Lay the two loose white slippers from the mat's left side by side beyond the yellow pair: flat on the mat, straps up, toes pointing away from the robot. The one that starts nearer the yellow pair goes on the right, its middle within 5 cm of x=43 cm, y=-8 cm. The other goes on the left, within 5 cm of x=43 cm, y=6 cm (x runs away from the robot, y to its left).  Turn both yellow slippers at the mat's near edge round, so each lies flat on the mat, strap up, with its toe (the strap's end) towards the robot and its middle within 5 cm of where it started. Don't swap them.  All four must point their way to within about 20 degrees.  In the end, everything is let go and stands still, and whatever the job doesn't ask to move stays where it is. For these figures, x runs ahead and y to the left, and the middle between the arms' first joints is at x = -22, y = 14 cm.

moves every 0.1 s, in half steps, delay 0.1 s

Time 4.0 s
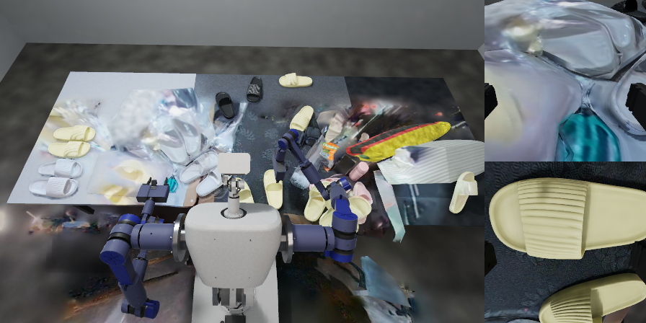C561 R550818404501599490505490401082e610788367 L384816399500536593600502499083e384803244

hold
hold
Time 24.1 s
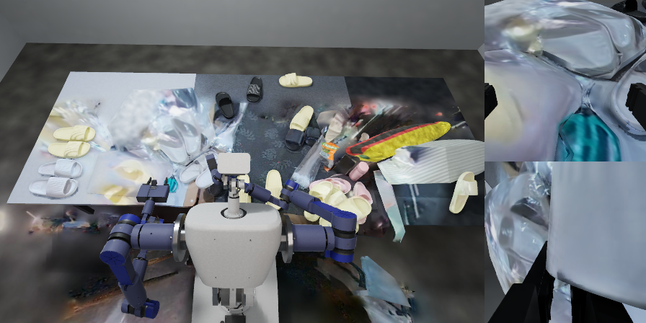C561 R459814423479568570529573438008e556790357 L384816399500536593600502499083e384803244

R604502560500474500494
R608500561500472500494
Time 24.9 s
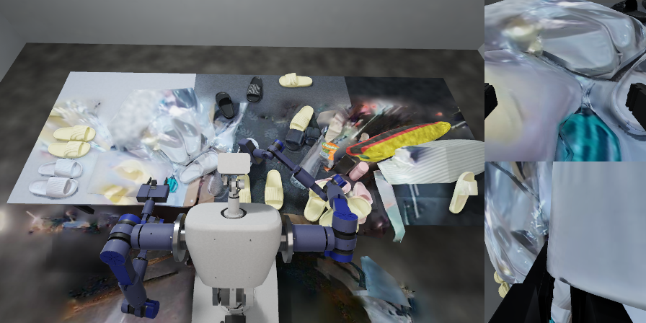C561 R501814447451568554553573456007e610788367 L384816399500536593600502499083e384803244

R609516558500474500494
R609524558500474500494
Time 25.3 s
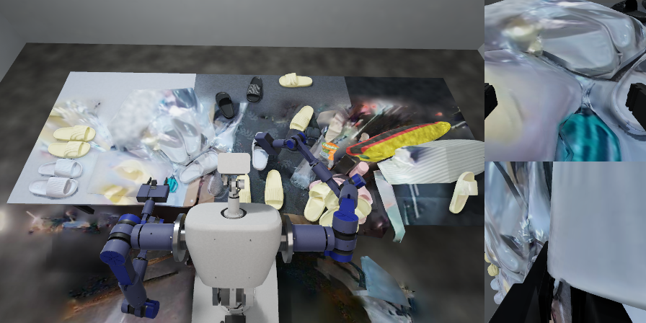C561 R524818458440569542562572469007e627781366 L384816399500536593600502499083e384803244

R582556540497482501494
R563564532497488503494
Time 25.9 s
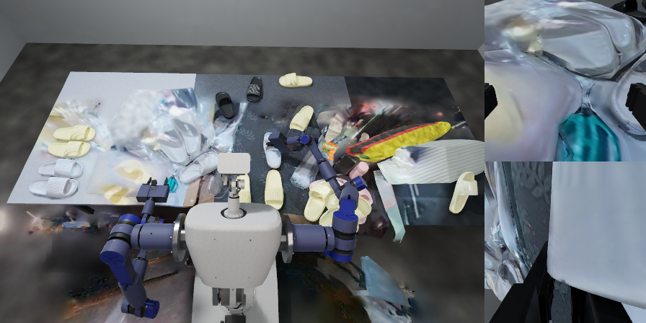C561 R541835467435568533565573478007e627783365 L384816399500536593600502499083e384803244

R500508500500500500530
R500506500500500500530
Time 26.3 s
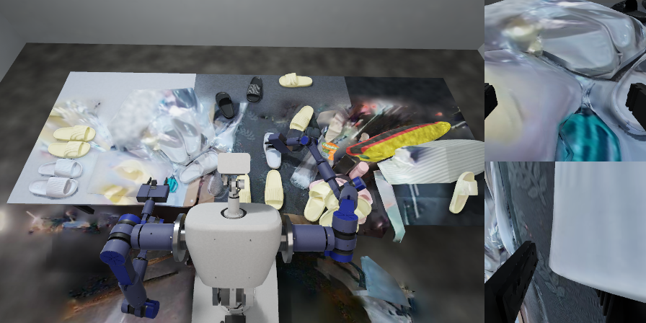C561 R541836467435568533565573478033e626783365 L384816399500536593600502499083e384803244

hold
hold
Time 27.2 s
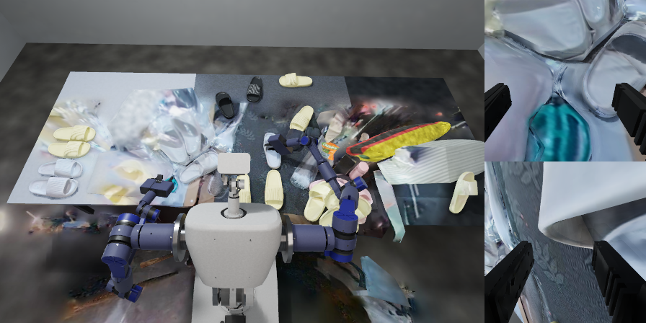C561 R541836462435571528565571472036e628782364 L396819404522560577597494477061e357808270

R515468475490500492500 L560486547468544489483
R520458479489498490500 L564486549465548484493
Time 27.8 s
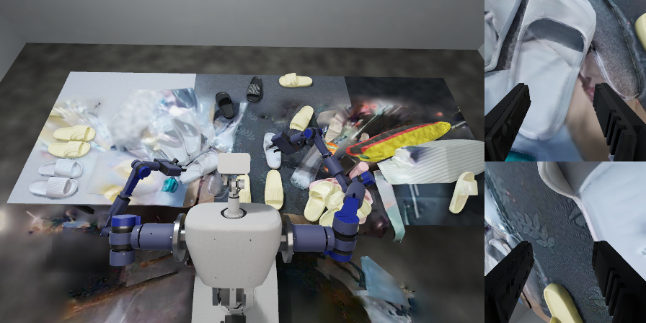C561 R549823452445582513575556464036e634771369 L418821417564573524567461437040e342803325

R582430494484488459500 L550504534485528476500
R562450497489490469500 L523508514493512489500
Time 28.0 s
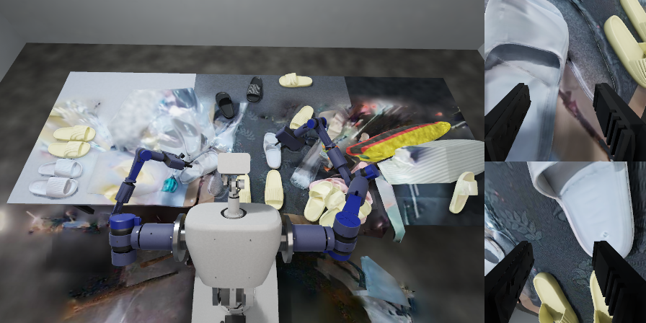C561 R558815451457590506583542464036e634762374 L425821422574567507552449431040e347801338

R538466500494494481500 L509496505
R518484497497498491500
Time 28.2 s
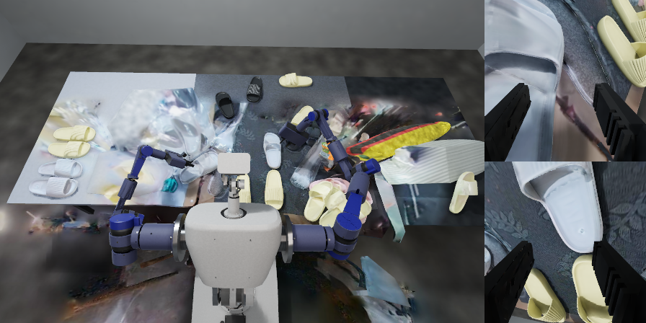C561 R564810451466594502588533465036e633756377 L427822423576564504548446431040e350801341

R506494500
hold
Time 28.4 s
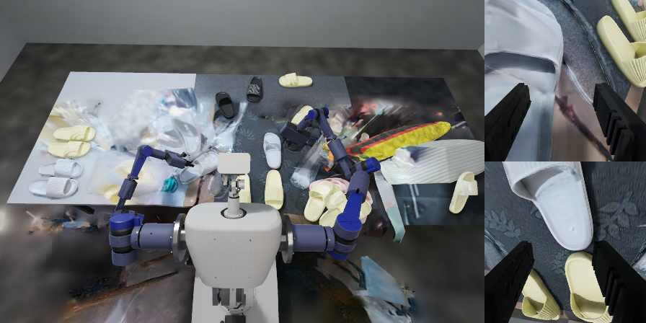C561 R565809451468595500589530465036e632755378 L428822423576564504548446431040e350801341

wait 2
L511516497
L523532493
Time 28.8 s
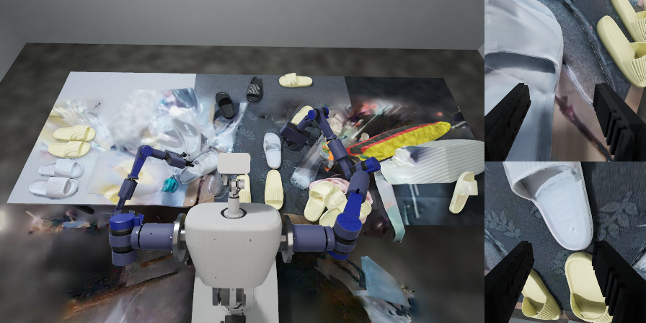C561 R565809451469595500589530465036e632755378 L428822423576564504549446431040e350802340

L539552490
L548564489499498502500
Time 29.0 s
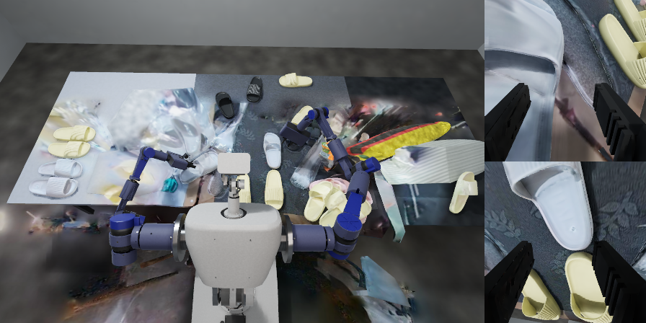C561 R565809451469595500589530465036e632755378 L431826423576564504549447431040e351803339

L546560490
L540552492
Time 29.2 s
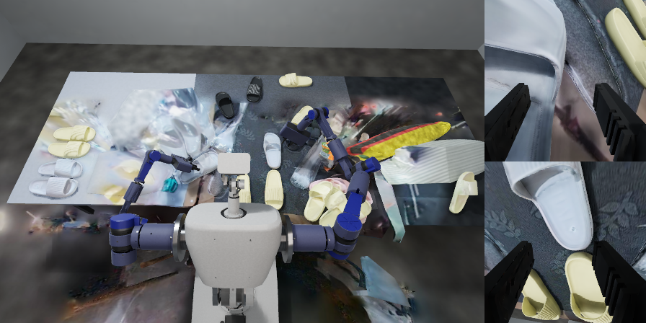C561 R565809451469595500589530465036e632755378 L436833422576565505550447431040e354805338

L537534502
L537522508
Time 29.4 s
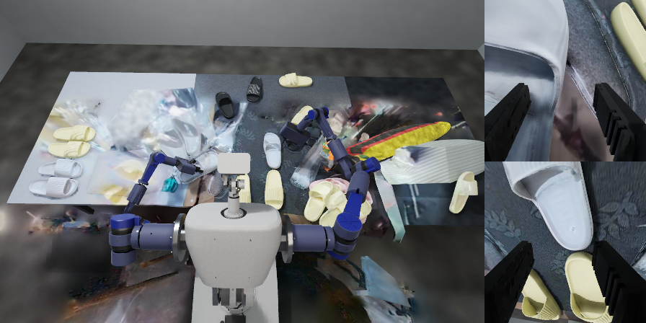C561 R565809451469595500589530465036e632755378 L440838421576565505550447432040e357807337

L528512511
L522506509
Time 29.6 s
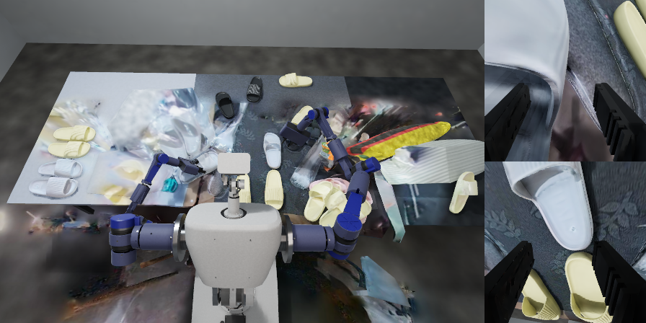C561 R565809451469595500589530465036e632755378 L442840422576565504550446432040e359808337

L515504507501500498460
L509504505501500498460
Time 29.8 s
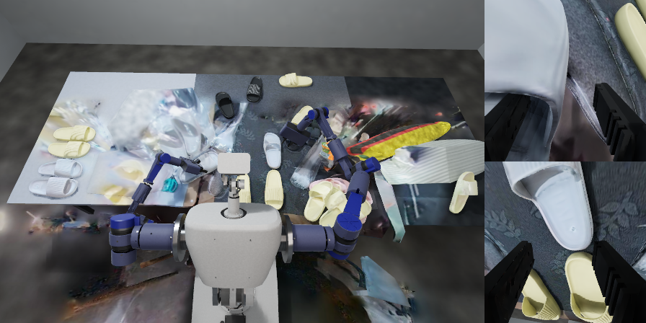C561 R565809451469595500589530465036e632755378 L445840423576565504550446432033e361808339

L503502503500500500473
L502500501500500500490
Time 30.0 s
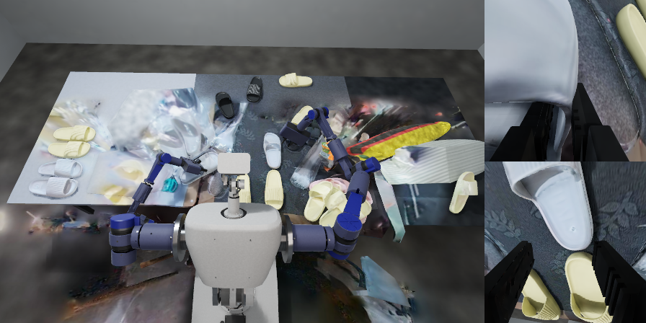C561 R565809451469595500589530465036e632755378 L446841423576565505550446432009e362808339

L500498500500500500494
L500500500500500500494
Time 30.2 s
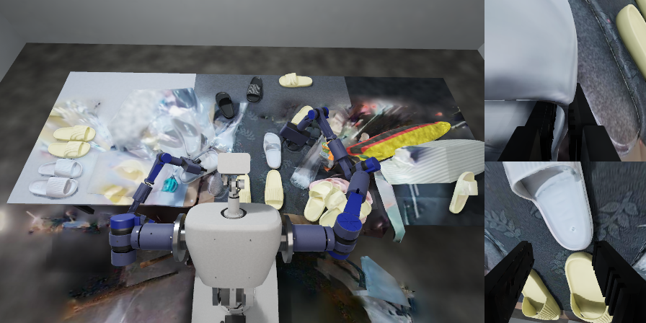C561 R565809451469595500589530465036e632755378 L446841423576565505549446432007e362808339

L500500500500500500494
L503484499
L504468495
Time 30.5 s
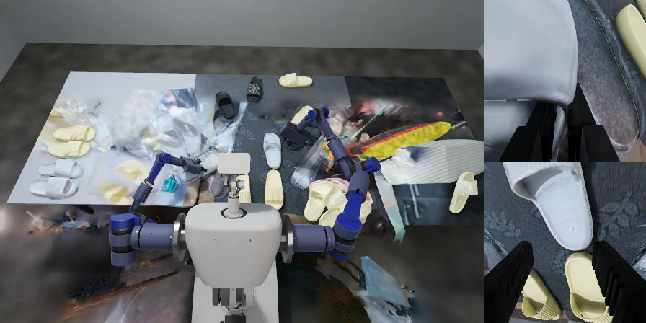C561 R565809451469595500589530465036e632755378 L446841423576565504550446432006e362808339

L508440490
L511418487
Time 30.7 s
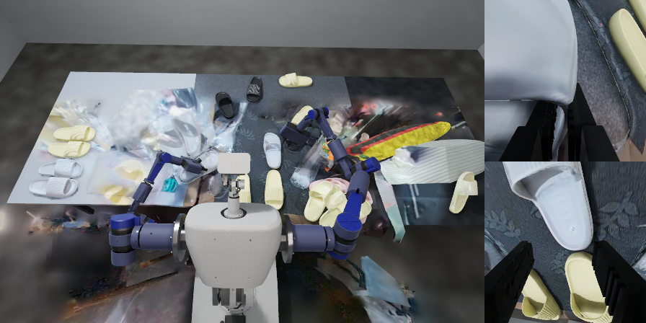C561 R565809451469595500589530465036e632755378 L447836422576564504549446432006e362807340

L508432490
L504454493
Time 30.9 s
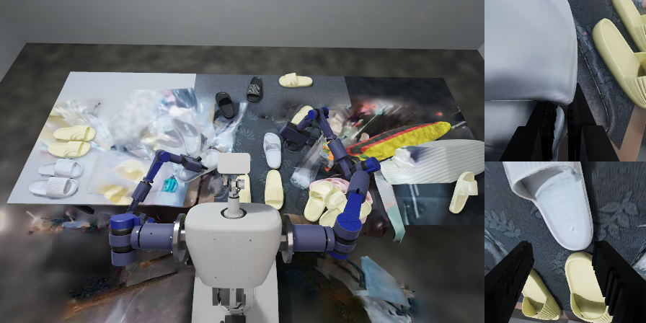C561 R565809451469595500589530465036e632755378 L449828421576564504549446432006e361807341

L503478497
L500492500
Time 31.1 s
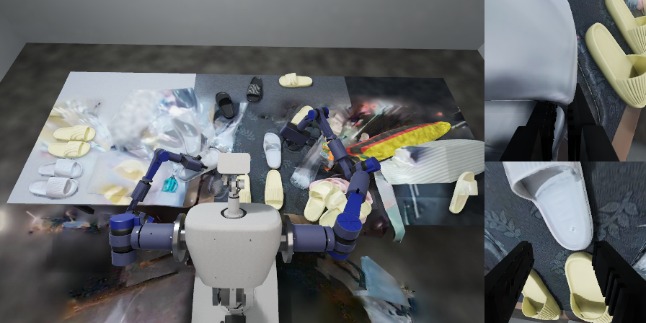C561 R565809451469595500589530465036e632755378 L449824420576565504549446432006e361806342

L500500500
hold
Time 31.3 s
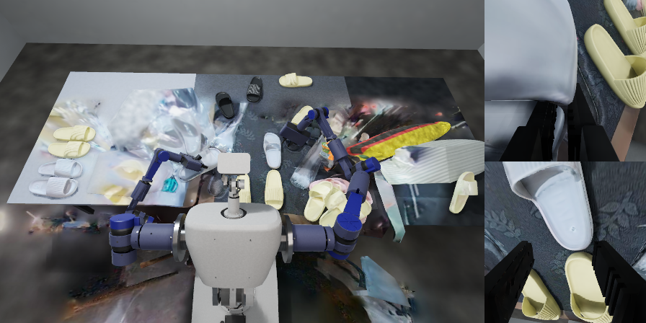C561 R565809451469595500589530465036e632755378 L449824420576564504549446432006e361806342

L516500508500494500495
L532500517500490500495
L565498534502480501495
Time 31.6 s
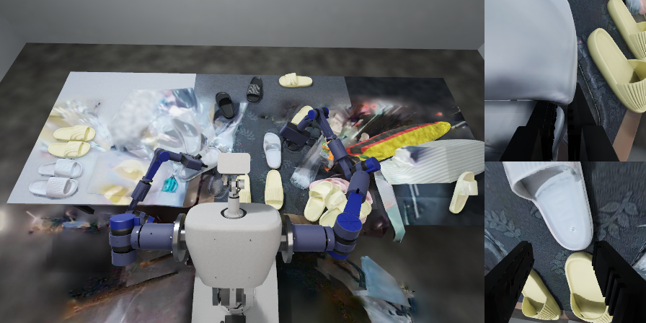C561 R565809451469595500589530465036e632755378 L449824421576565506551446433006e361806342

L592498547502470501495
L606496554502468501495
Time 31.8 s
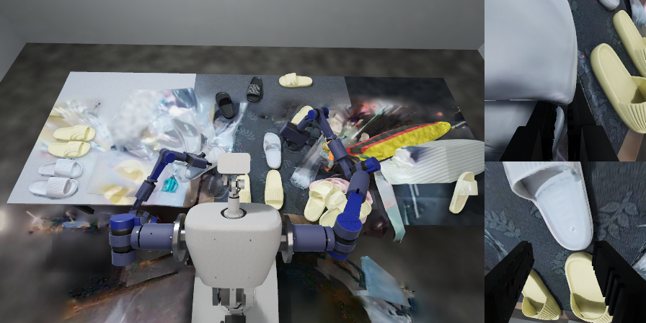C561 R565809451469595500589530465036e632755378 L458823426575565514558446439006e368808343

L609498558502466501495
L611498560503466499495
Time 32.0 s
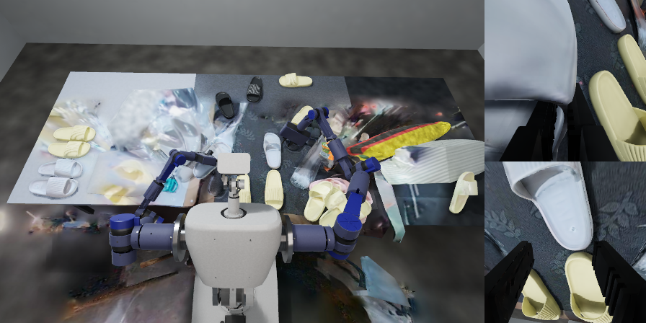C561 R565809451469595500589530465036e632755378 L469823432572565524566446447006e376809345

L611496558503466499495
L608496557502466501495
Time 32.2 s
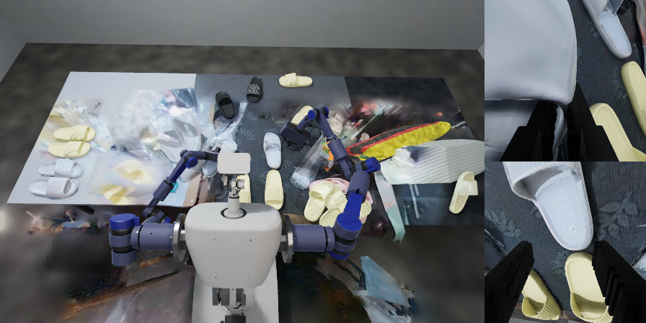C561 R565809451469595500589530465036e632755378 L480824439568565534572446457006e386809346

L603496558502468501495
L605500558503466499495
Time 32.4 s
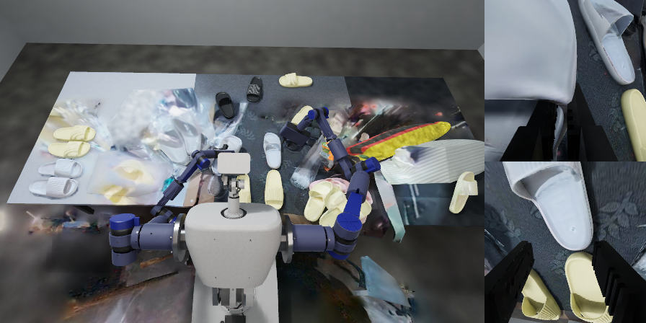C561 R565809451469595500589530465036e632755378 L491824445563565542578446467006e398808348

L607504559503466499495
L605512558502466501495
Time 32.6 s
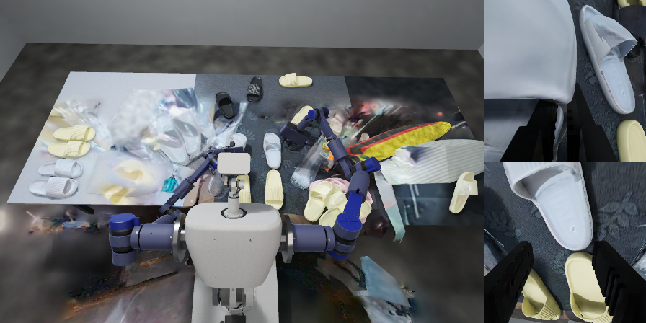C561 R565809451469595500589530465036e632755378 L502825452557565551581446478006e409806349

L604514560502466501495
L587530548502474501495
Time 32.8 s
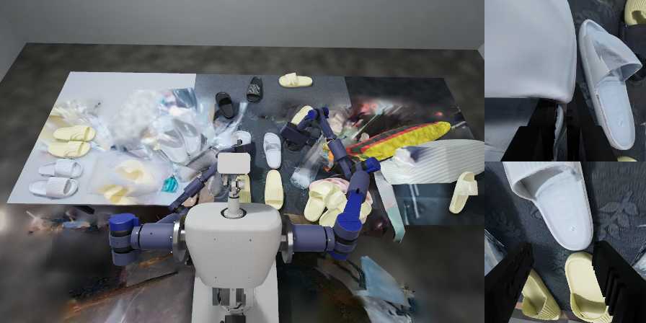C561 R565809451469595500589530465036e632755378 L512827458549565558583446490005e421801350

L570540538502480501495
L540546520502488501495
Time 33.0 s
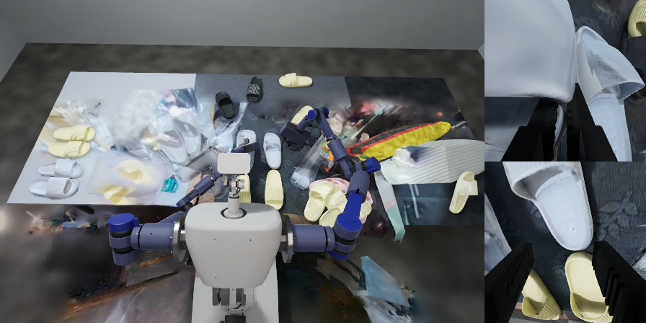C561 R565809451469595500589530465036e632755378 L521831463544565563584446497005e431796352

L516544508e506486513
L504532501e491494514
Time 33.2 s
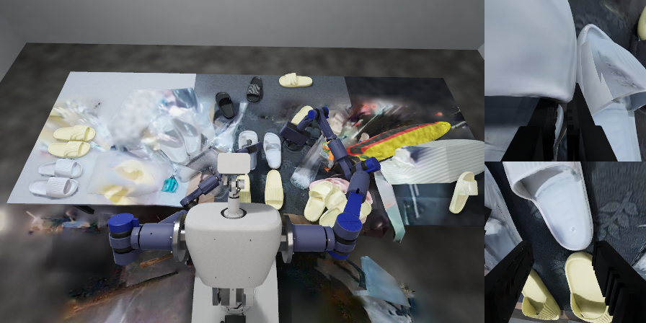C561 R565809451469595500589530465036e632755378 L524836464542564564584445500005e435793353

L497518501
L499508502500500500531
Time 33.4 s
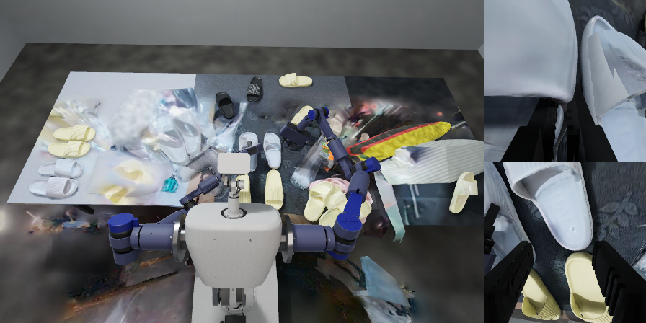C561 R565809451469595500589530465036e632755378 L524839465541564564584446500005e434792354

L499506502500500500531
L500502500500500500523
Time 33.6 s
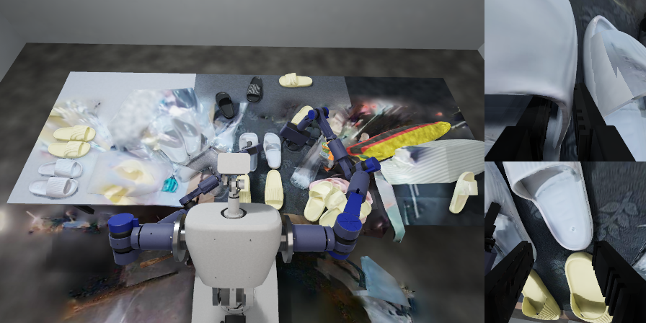C561 R565809451469595500589530465036e632755378 L524840465541564564584446500021e434792354

L500500500500500500506e495496509
Le495496509
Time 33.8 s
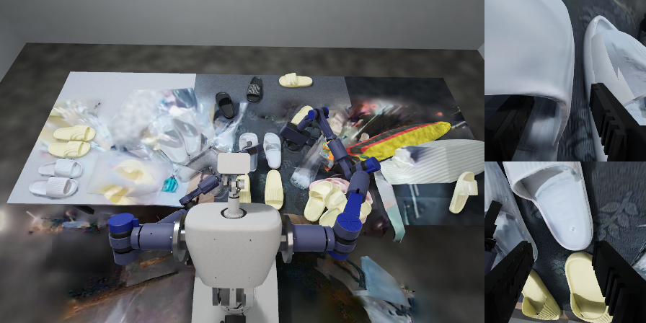C561 R565809451469595500589530465036e632755378 L524840465542564564584446500035e433792354

hold
hold
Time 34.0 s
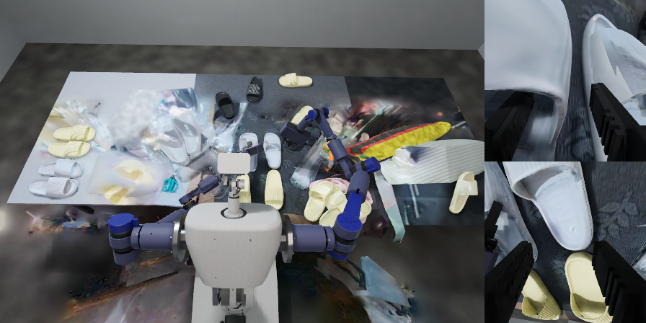C561 R565809451469595500589530465036e632755378 L525840465541564564584446500035e433792355

hold
L499498489
L499496478
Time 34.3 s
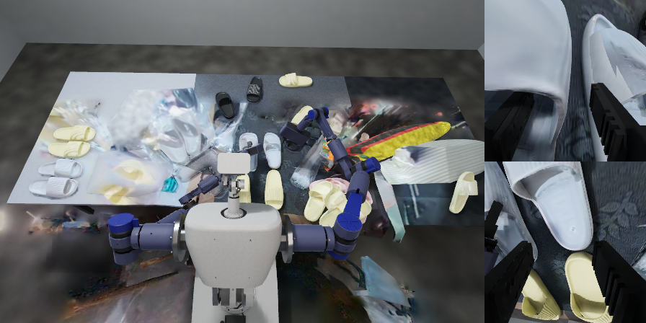C561 R565809451469595500589530465036e632755378 L525839464542564565584446499035e433792354

L490486461
L484472448
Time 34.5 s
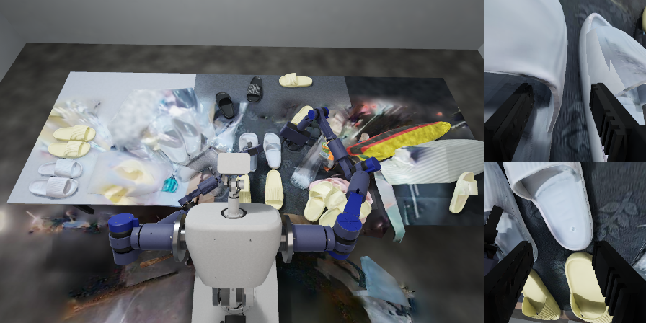C561 R565809451469595500589530465036e632755378 L524838462542564565584446499035e431795353

L471450448e458534480
L461428453e455528489
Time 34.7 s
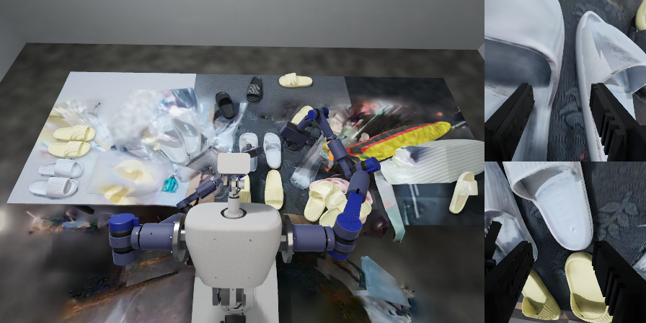C561 R565809451469595500589530465036e632755378 L522834456542564565584445500035e428798350

L441420455
L430420451
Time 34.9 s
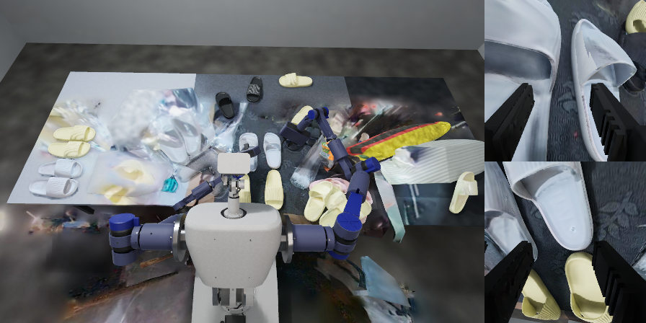C561 R565809451469595500589530465036e632755378 L518825451542564565584446499035e423801349

L442442464
L460464476
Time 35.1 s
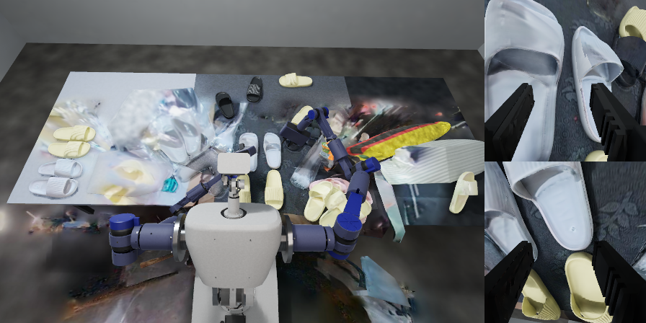C561 R565809451469595500589530465036e632755378 L511817446542564565584446499035e419804347

L481484487
L495498496
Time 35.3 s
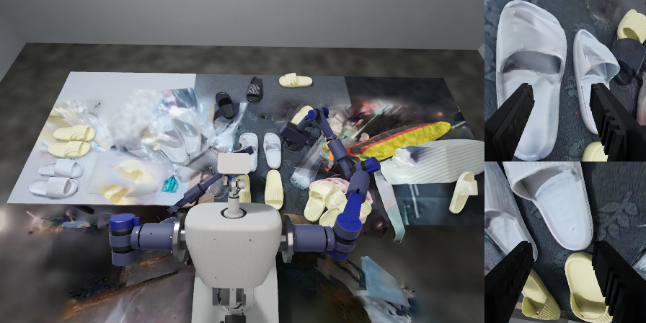C561 R565809451469595500589530465036e632755378 L508813444542564565584446499035e417805346

hold
hold
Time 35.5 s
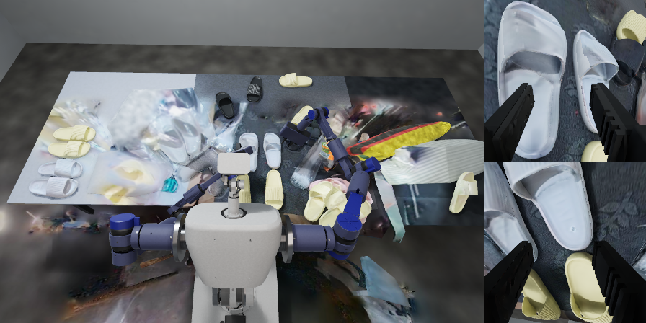C561 R565809451469595500589530465036e632755378 L507813444542564565584446499035e417805346

hold
hold
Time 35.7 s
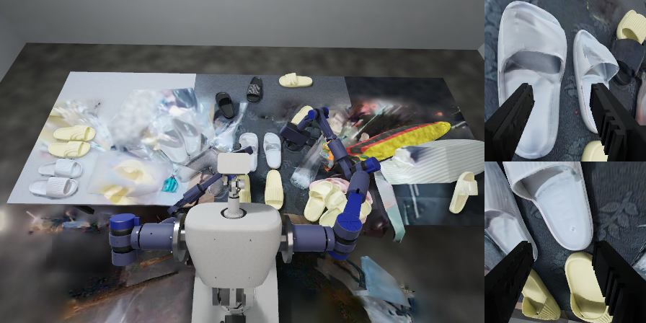C561 R565809451469595500589530465036e632755378 L507813444542564565584446499035e417805346

hold
hold
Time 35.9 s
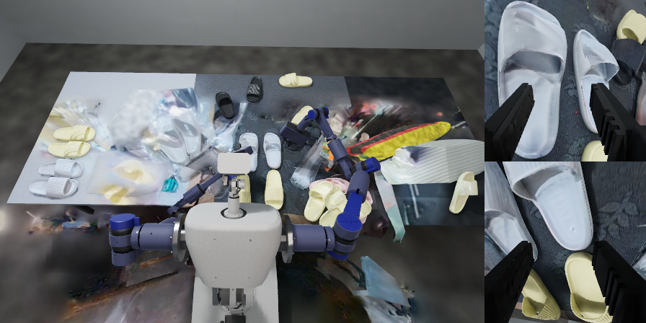C561 R565809451469595500589530465036e632755378 L507813444542564565584446499035e417805346

hold
hold
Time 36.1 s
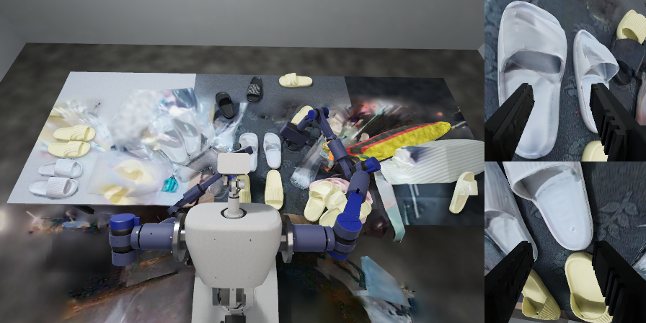C561 R565809451469595500589530465036e632755378 L507813444542564565584446499035e417805346

hold
hold
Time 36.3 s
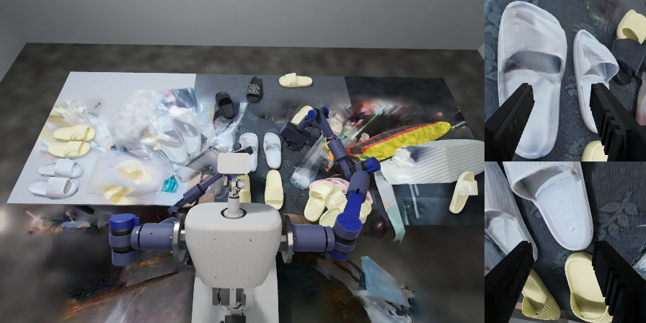C561 R565809451469595500589530465036e632755378 L507813444542564565584446499035e417805346

hold
hold
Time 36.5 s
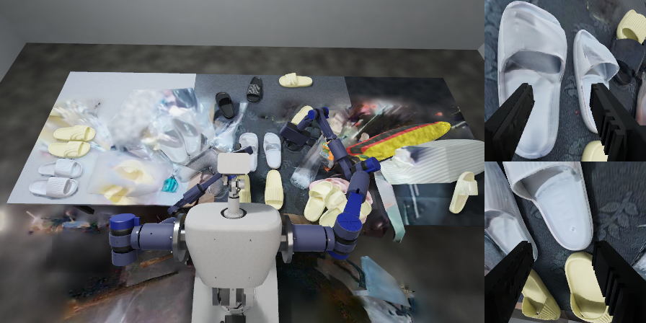C561 R565809451469595500589530465036e632755378 L507813444542564565584446499035e417805346

done
